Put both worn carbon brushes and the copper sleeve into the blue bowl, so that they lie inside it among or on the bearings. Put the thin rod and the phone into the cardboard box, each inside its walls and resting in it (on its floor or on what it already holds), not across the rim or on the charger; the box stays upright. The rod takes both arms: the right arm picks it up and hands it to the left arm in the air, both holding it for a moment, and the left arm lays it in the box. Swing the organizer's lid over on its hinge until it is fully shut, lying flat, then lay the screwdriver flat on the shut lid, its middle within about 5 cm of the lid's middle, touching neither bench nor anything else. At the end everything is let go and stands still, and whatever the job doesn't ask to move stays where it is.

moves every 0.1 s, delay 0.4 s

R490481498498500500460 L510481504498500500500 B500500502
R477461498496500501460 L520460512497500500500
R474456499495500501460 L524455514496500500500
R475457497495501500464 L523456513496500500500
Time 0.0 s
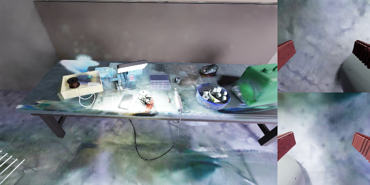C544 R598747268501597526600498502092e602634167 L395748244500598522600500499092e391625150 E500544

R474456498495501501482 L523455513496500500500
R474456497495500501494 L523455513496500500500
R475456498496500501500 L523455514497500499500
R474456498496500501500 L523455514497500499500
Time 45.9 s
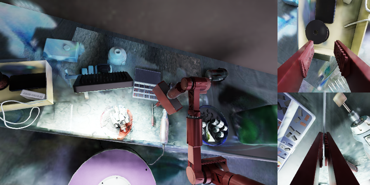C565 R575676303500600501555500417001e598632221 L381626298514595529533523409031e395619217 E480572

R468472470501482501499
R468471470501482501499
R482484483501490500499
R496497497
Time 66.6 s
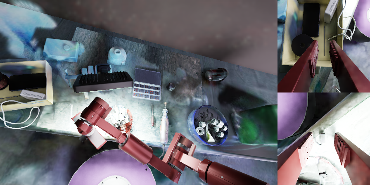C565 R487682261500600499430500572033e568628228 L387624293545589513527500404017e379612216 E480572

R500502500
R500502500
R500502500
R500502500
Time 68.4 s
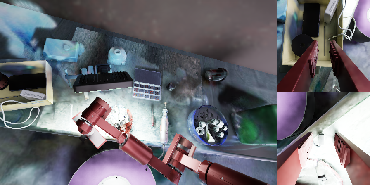C565 R487683262500600500430500571032e568628227 L387624293545589513527500404017e379612216 E480572

R500500500500500500493
R500500500500500500493
R500500500500500500493
R500500500500500500493
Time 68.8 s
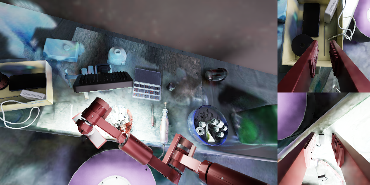C565 R487683262500600500430500571023e568628227 L387624293545589513527500404017e379612216 E480572

R500500500500500500495
R500500499500500500495
R500501499500500500495
R500500500500500500495
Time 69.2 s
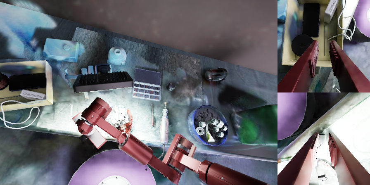C565 R487683262500600500430500571013e568628227 L387624293545589513527500404017e379612216 E480572

R500500500500500500495
R500500500500500500495
R500488500500500500507
R500476500
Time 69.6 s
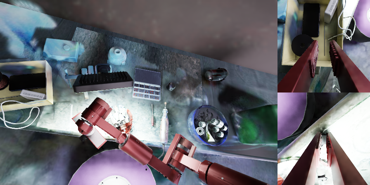C565 R487683262500600500430500571007e568628227 L387624293545589513527500404017e379612216 E480572

R519472496493502500500
R537471493485503499500
R543471494484504500500
R544472492484506502500
R544473492485507504500
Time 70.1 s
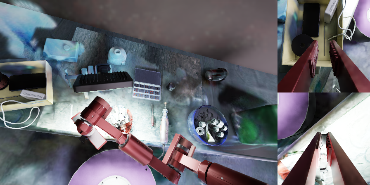C565 R489677261500600497430502572007e568628227 L387624293545589513527500404017e379612216 E480572

R543472492487508506500
R543472493498507508500
R542473494509506509500
R544473493506503505500e537506488
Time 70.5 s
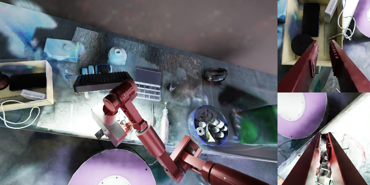C565 R507664258497597474436518574007e574629227 L387624293545589513527500404017e379612216 E480572

R545473492e532505509
R525485497
R506498501e502500499
Re497499494
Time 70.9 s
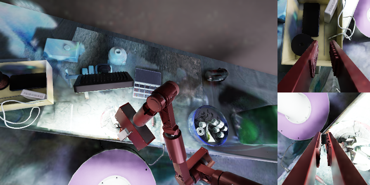C565 R525651255483595474441511580007e586632220 L387625293545589513527500404017e379612216 E480572

hold
hold
hold
R505503502e505500498
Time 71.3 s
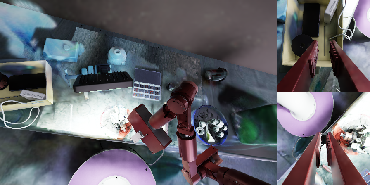C565 R534646254483595475441511580007e593633223 L387625293545589513527500404017e379612216 E480572

R520512510498500500500e517501497
R541524519496500500500e533501497
R562531527496501500500e548499495
R581532532497501500500e558496495
R597529535e566490495
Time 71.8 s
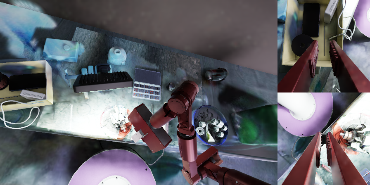C565 R536647255483595474441511580007e596633222 L387625293545589513527500404017e379612216 E480572

R608520537501501501500e570484495
R613508538504501501500e570478495
R611496536507500500500e566474496
R602485533509499500500e559471497
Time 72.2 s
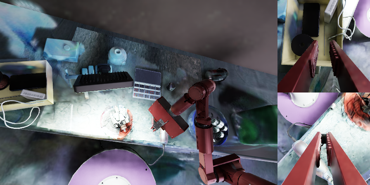C565 R565660267482594470440514579007e616631220 L387625293545589513527500404017e379612216 E480572

R586479529509499499500e549472498
R564479522508499499500e536477500
R537485513505499499500e521486500
R513494504e508494500
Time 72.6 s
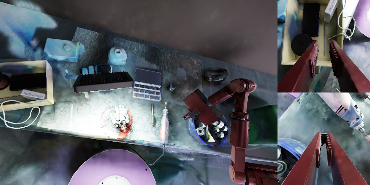C565 R612661283480595477439506579007e644623219 L387625293545589513527500404017e379612216 E480572

R502499500
hold
hold
hold
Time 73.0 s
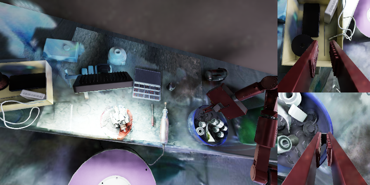C565 R635654292482597486438499578007e658614218 L387625293545589513527500404017e379612216 E480572

R518504503501499499500e508494498
R551509509502498496500e521483494
R558508508501498495500e523480495
R529503503e511490498
R505501500
hold
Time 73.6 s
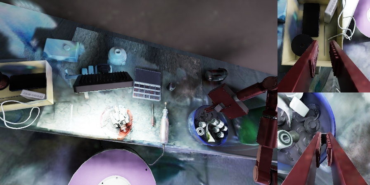C565 R642656293483598487436499577007e660612218 L387625293545589513527500404017e379612216 E480572

hold
hold
R497505499
R494509498
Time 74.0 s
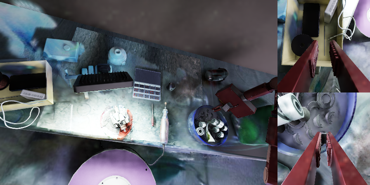C565 R653657294487598487435501576007e665608217 L387625293545589513527500404017e379612216 E480572

R492511497
R492511497
R492511497
R495506498
R499508499e502498496
R500513500e501498496
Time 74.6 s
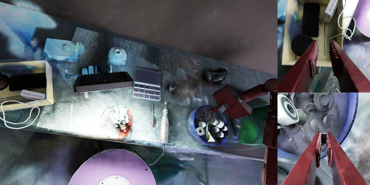C565 R650661293487598488435501576007e664609215 L387625293545589513527500404017e379612216 E480572

R500508499500500500514
R500501500500500500512
hold
hold
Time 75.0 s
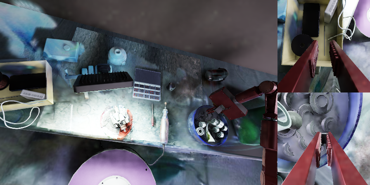C565 R649665293487598488435501576007e663610214 L387625293545589513527500404017e379612216 E480572

hold
hold
R500483500
R500465500
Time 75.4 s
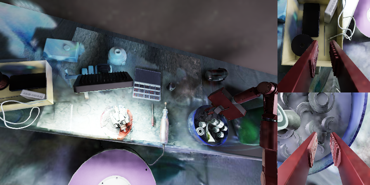C565 R649666293487598488435501576019e663610214 L387625293545589513527500404017e379612216 E480572

R482465498501500500509
R463470495501500500509
R456472494e501501514
R456472494e505498519
R458471494
R457471495
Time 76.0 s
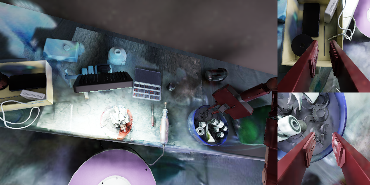C565 R644654292487598488436501577026e664609217 L387625293545589513527500404017e379612216 E480572

R456471495e496503536
R456471496e496500541
R458471495
R456471495
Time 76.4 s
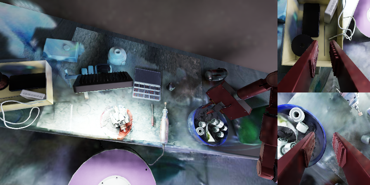C565 R624641289487598488436501577027e662611225 L387625293545589513527500404017e379612216 E480572

R456471496e504482558
R458471496e500478562
R477483499
R495495502
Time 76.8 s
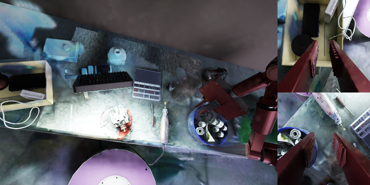C565 R605629286487598487436501577027e658613243 L387625293545589513527500404017e379612216 E480572

hold
hold
hold
R498502500e498502500
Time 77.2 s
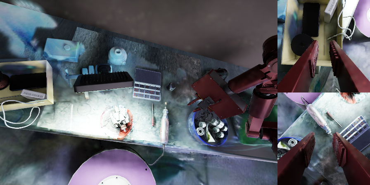C565 R591620285486598489435500576027e657607262 L387625293545589513527500404017e379612216 E480572

R493507500499501500500e492506499
R486513501e485512498
R478519501499502500500e478517497
R470524500498503501500e471521494
R464528498498503501500e465524492
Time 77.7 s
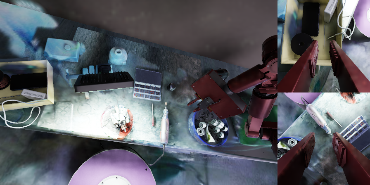C565 R590620285486598489436500577027e656608261 L387625293545589513527500404017e379612216 E480572

R459531496498502500500e459525489
R454532492498502499500e454526487
R450531487498502499500e449525483
R448530484499501498500e447522478
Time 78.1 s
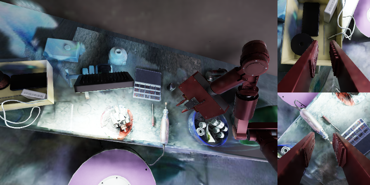C565 R580629286486598487438502579028e646616259 L387625293545589513527500404017e379612216 E480572

R445527480500501498500e445519476
R444522476500501498500e444515473
R445518474501500497500e444511470
R447512473502499498500e445507469
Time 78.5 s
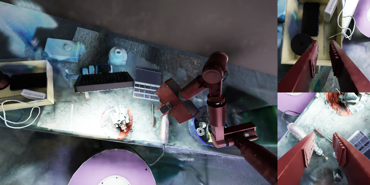C565 R560643282487598485441505581028e626626253 L387625293545589513527500404017e379612216 E480572

R449506473503499498500e448502469
R452501473503499498500e451498470
R457496475503499499500e456495472
R462493478504499499500e462494475
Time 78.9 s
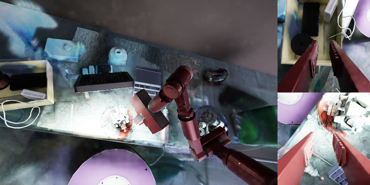C565 R537652272491599487442506581028e602632241 L387625293545589513527500404017e379612216 E480572

R468492482504499499500e467493478
R475491485503499499500e474493482
R482492489e481494487
R490495494501500500500e490496492
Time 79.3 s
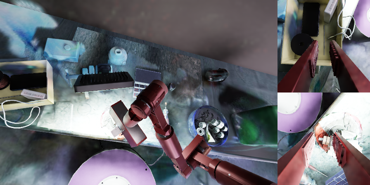C565 R517652262494600492441503581028e582631229 L387625293545589513527500404017e379612216 E480572

R496498498e497499497
hold
hold
hold
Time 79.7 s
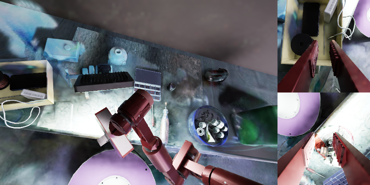C565 R508649256496600496441501580028e572629222 L387625293545589513527500404017e379612216 E480572

hold
R498506504501500499500e501500502
R492521516502500497500e500500508
R486537529504500495500e498500514
R486547536506500493500e497499518
R490549537506500492500e497499519
R494543532505500493500e497498517
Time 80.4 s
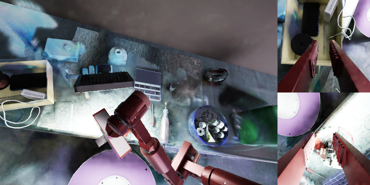C565 R506652257497600496440501580028e571629223 L387625293545589513527500404017e379612216 E480572

R497527520503500496500e498499511
R499509508e499499504
R500501502
hold
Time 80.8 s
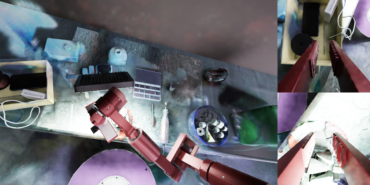C565 R501671272507600504440501580028e570628229 L387625293545589513527500404017e379612216 E480572

hold
hold
R501501500
R502502500
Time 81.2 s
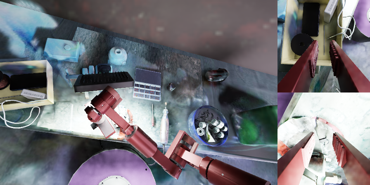C565 R501676275510599506440501580028e570628231 L387625293545589513527500404017e379612216 E480572

R501502501
R501502501
R501502501
R501502500
R502502500
R502502501
R501502501e498500495
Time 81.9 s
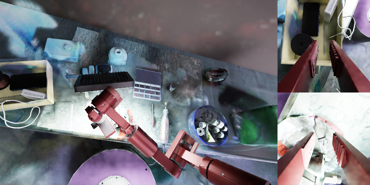C565 R501676276510599507440500580028e571628231 L387625293545589513527500404017e379612216 E480572

R501502501e498500494
R501502500
R502502500
R501502500
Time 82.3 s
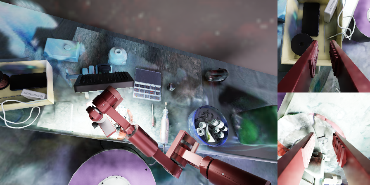C565 R502677277510599507440500580028e571628231 L387625293545589513527500404017e379612216 E480572

R501502500
R502502501
R502502501
R501502500
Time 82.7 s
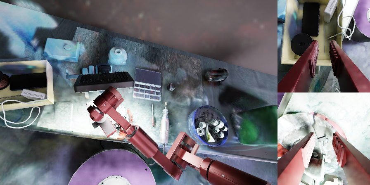C565 R502678277509599507440500580028e571628230 L387625293545589513527500404017e379612216 E480572

R501502500
R501502501
R501502501
R501502501
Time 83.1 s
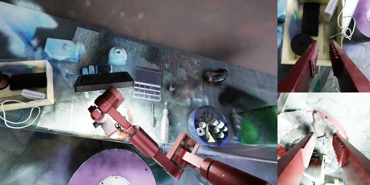C565 R502679277510599507440500580028e571629230 L387625293545589513527500404017e379612216 E480572

R501502500
R501503500
R500503500
R500502500
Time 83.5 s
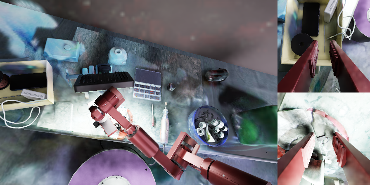C565 R503679278510599507440500580028e572629230 L387625293545589513527500404017e379612216 E480572

R500502499
R500502499
R501503500
R501503500
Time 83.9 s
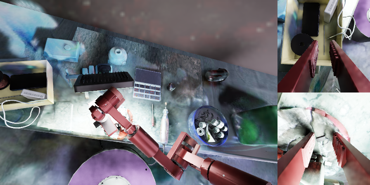C565 R503680278510599507440500580028e572629230 L387625293545589513527500404017e379612216 E480572

R500502500
R500502500
R500503500
R500502500
